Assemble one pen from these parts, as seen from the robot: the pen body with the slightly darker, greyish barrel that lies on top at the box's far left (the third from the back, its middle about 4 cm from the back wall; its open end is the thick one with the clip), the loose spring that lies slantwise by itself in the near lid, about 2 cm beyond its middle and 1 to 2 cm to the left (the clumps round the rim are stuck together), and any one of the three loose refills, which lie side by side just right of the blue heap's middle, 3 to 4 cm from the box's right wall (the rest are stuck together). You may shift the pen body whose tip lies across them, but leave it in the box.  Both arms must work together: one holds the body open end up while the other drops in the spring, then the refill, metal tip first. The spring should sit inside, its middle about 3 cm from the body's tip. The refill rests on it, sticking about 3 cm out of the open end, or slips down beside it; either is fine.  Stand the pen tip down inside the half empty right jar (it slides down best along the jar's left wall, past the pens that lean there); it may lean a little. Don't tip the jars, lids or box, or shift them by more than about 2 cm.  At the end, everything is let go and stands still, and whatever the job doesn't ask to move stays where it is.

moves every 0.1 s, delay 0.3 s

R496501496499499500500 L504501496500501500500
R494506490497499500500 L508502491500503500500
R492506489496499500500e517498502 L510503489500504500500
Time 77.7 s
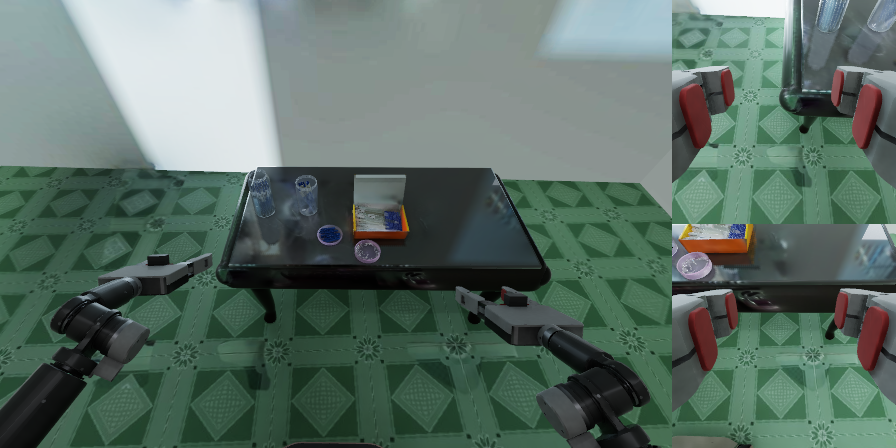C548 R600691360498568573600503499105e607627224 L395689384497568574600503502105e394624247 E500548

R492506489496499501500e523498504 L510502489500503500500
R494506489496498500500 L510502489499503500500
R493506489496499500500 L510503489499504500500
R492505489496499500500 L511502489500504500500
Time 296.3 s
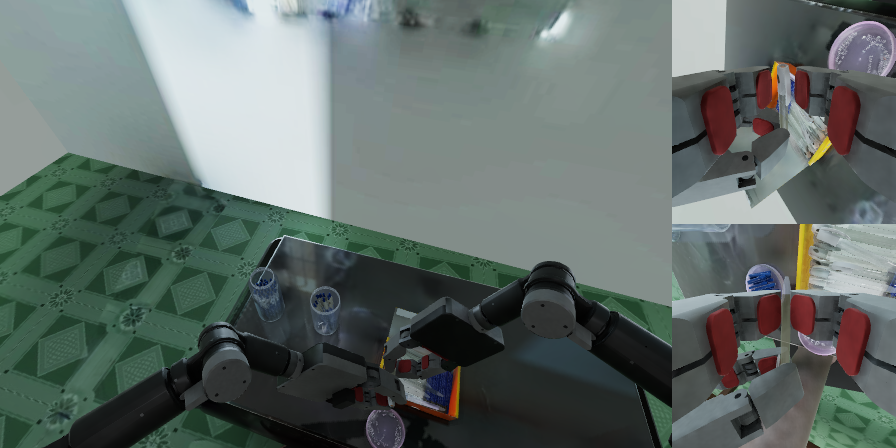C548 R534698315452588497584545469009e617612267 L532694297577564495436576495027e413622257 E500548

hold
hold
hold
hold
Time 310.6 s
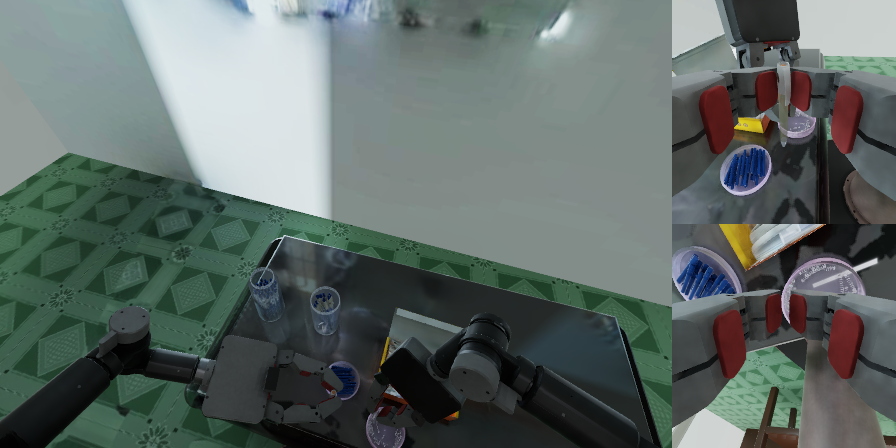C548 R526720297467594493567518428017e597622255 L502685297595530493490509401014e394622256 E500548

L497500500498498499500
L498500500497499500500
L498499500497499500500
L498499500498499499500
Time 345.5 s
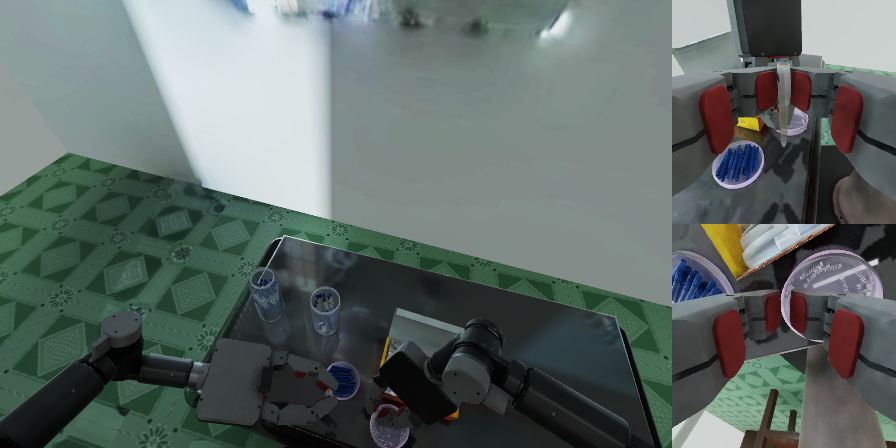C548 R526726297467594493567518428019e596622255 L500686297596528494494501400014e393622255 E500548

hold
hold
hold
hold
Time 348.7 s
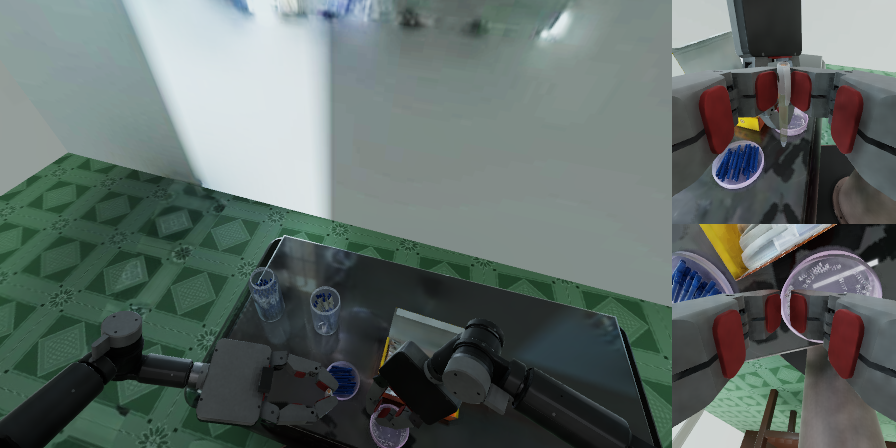C548 R526726297467594493567518428019e596622255 L500686297596528494494501400014e393622255 E500548

hold
hold
hold
hold
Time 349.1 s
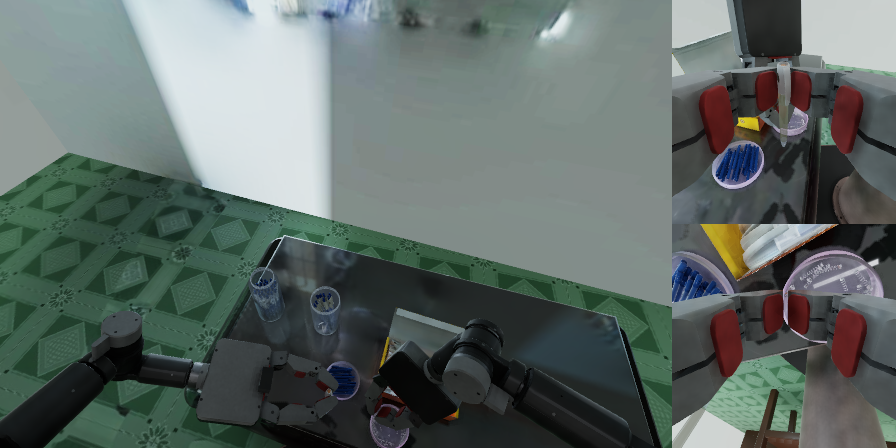C548 R526726297467594493567518428011e596622255 L500686297596528494494501400014e393622255 E500548

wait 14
R500499500
R500497500
R500497500
R500498501
R500498500
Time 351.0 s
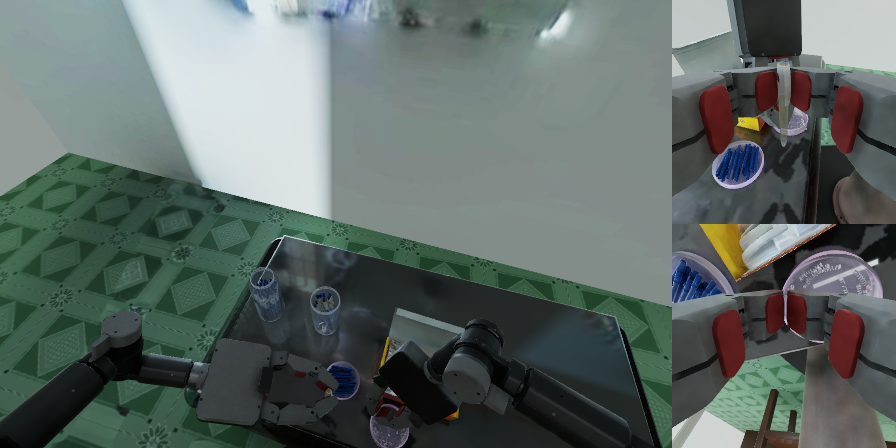C548 R526726297467594493567518428012e596622255 L500686297596528494494501400014e393622255 E500548

R500497500
hold
hold
hold
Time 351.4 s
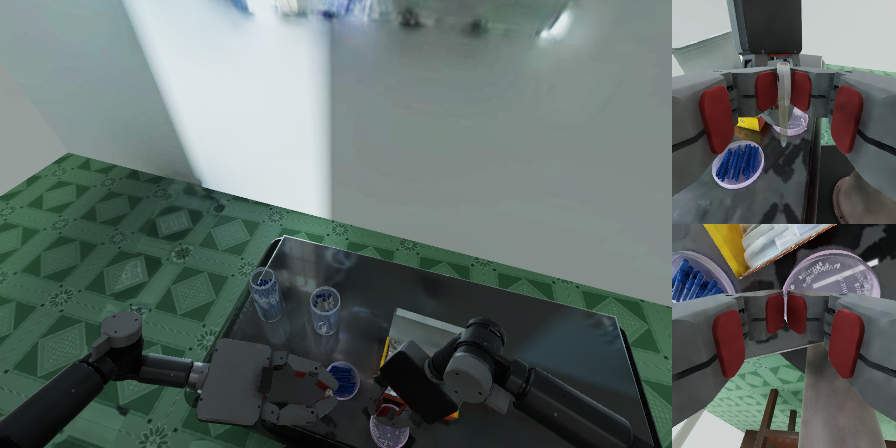C548 R526725297467594493567518428012e596622255 L500686297596528494494501400014e393622255 E500548

hold
R501495500
R500488500
R500488500
R500488500
R500487500
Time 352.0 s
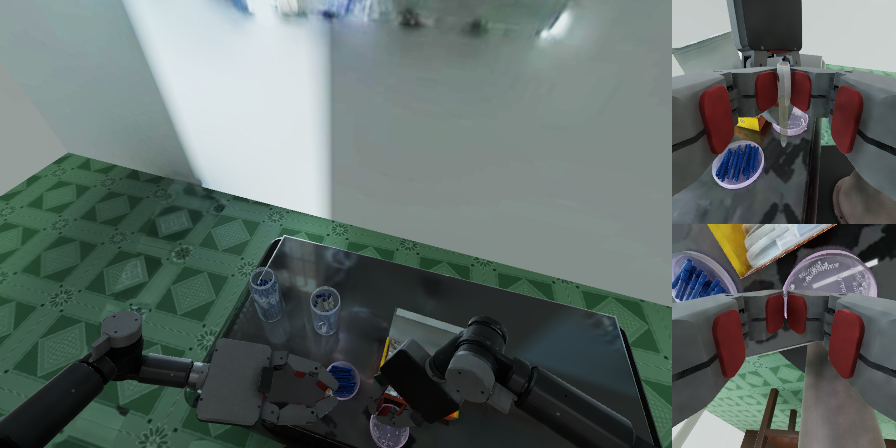C548 R526723297467594493567518428012e596622255 L500686297596528494494501400014e393622255 E500548

R499487501501500501500
R500487501
R501487500
R499486500501500501500
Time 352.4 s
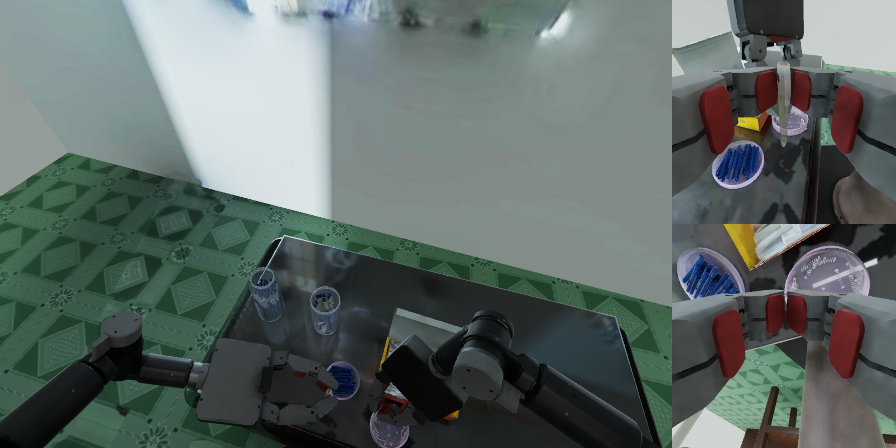C548 R526717297466594493566519428012e597622255 L500686297596528494494501400014e393622255 E500548

R499486500e499503494
R500491500
R499491500501500501500
R500487500
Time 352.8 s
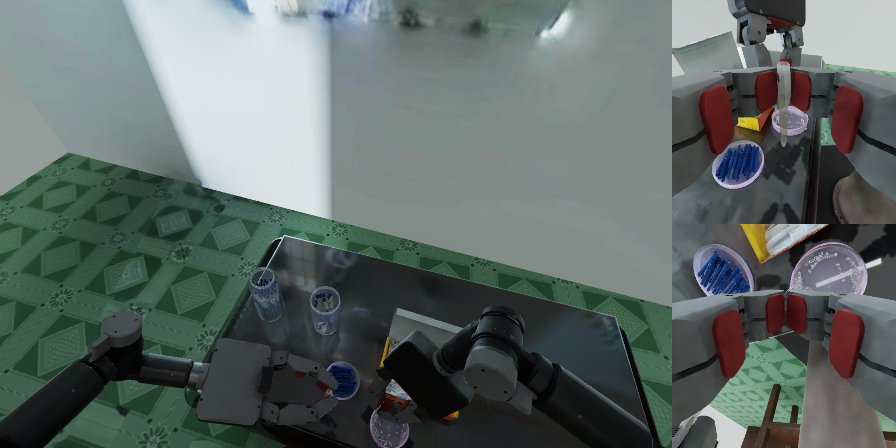C548 R526711297466594494566520428012e598622255 L500686297596528494494501400014e393622255 E500548

R500486500500500502500
R499486500
R500487501501500501500
R500486501
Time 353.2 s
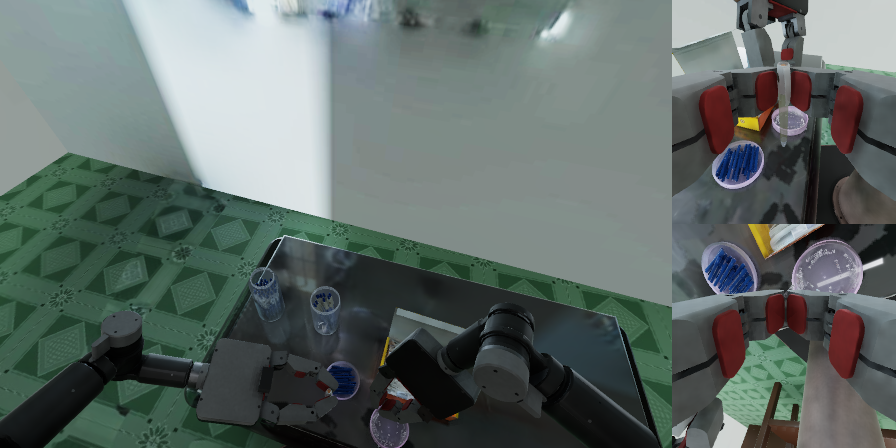C548 R526706297464593495566522428012e598623254 L500686297596528494494501400014e393622255 E500548

R500486500501500501500
R499490500
R500491500 L503502500
R500488500501500501500 L507504500500500501500
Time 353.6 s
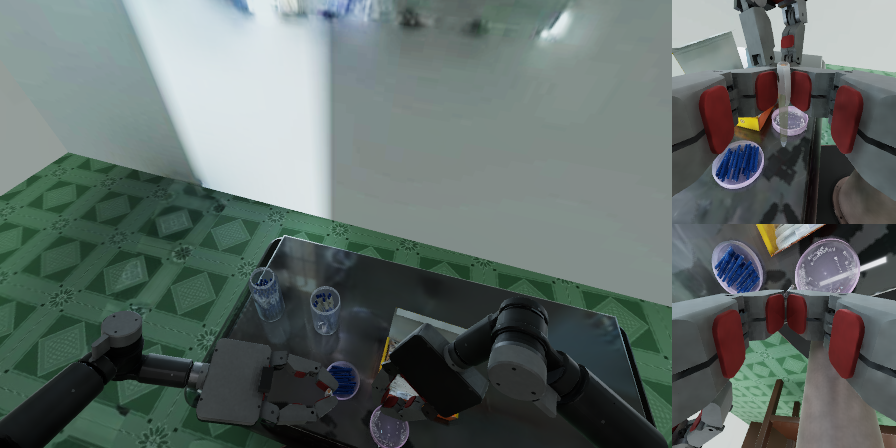C548 R526700297462593496565524428012e598623254 L500686297596528494494501400014e393622256 E500548

R499486501e496501497 L508504499
R500486500e494501499 L509503499500500501500
R498486500500500502500 L509504499
R499486500 L509504499
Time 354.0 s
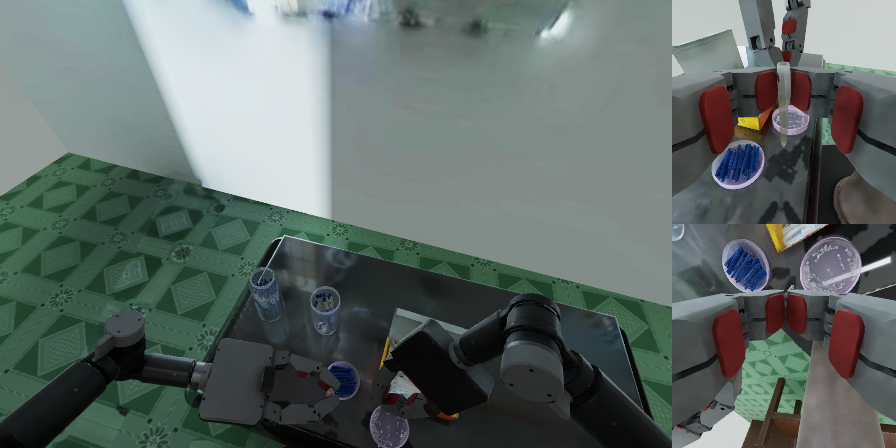C548 R527695297462592497565525428012e598623254 L502686298596529494494501400014e394622256 E500548

R500487501501500501500 L508504500500500501500
R500490501 L506502500
R497493499 L508503499500500501500
R494492497501500501500 L512506499
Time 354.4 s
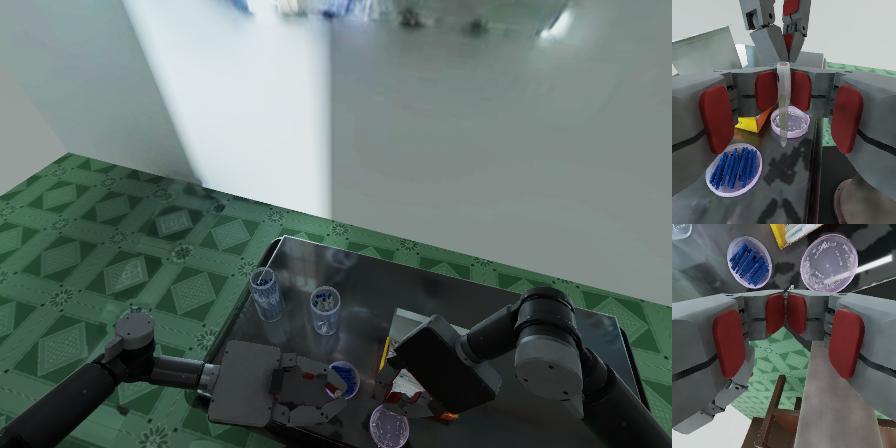C548 R527690297460592497565526428012e597623254 L505688297595530494494500400014e396622256 E500548

R493491497 L513506499500500502500
R494492496e489502495 L513505499
R494493497501500501500e488502494 L512504498
R493492497 L512506499500500501500
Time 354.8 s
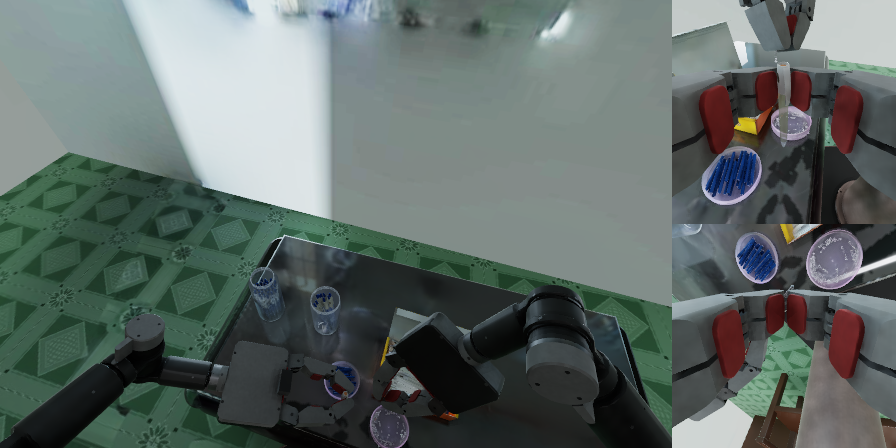C548 R525686296459591498565528429012e596623254 L509690297595531494494500400014e399622256 E500548

R495492497 L512505500
R495493497500500501500 L511504499500500501500
R495494498 L510504500
R495495498501500501500e489501494 L509504499500500501500
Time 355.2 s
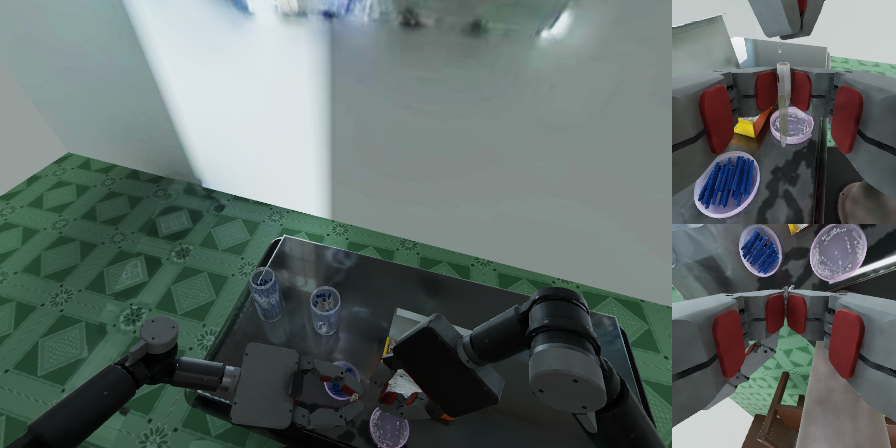C548 R523682294459591499564528429012e592623253 L515693296594533495494500400014e402622256 E500548

R495495498e488502492 L508504499
R496495497 L506503499500500501500
R498498499 L505502500
R499501500 L506502499
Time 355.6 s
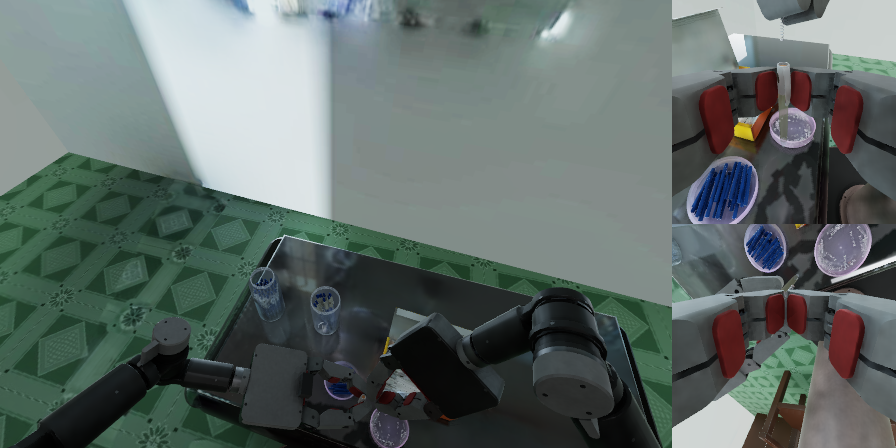C548 R521680294458591500564530429012e590623253 L518694296594535495494501400014e405622257 E500548

L506502500
R500501500e492501494 L505502500500501501500
Re491501493 L504502500
R499501499 L504502500
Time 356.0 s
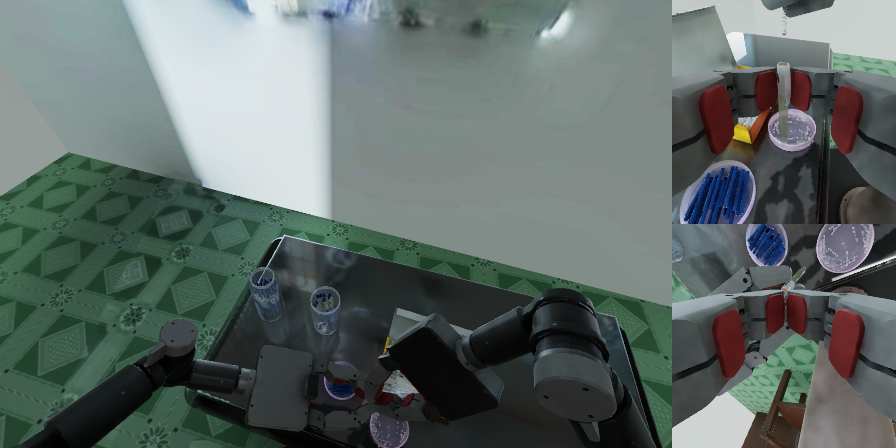C548 R520679294457590500564531429012e588623252 L520695296593536495494500400014e406622257 E500548

L504502500
L504501500e502501497
L503501499e502502496
R500501500 L503501500500500501500e500502496
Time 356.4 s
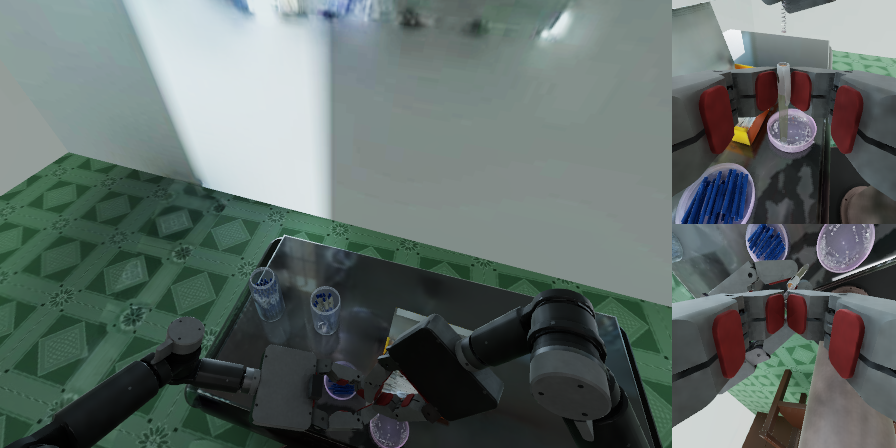C548 R520679294457590500564531429012e586623250 L522696295593537494493501400014e408621259 E500548

L502501500e499502497
L502501500
L502502499
R500501500 L502501499
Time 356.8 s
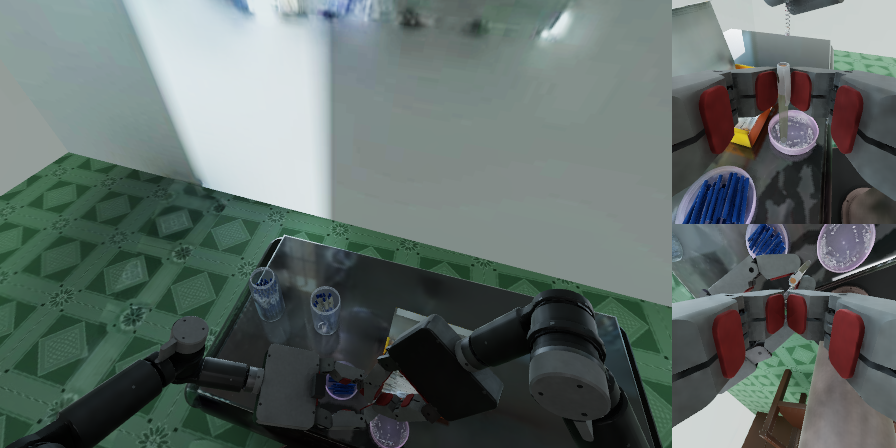C548 R520679294457590500564531429012e586623250 L524696296593537494493501400014e409621260 E500548

Re495501496 L502501500
Re495501496 L503501500
R499500500 L503501500
R500501500 L502501500
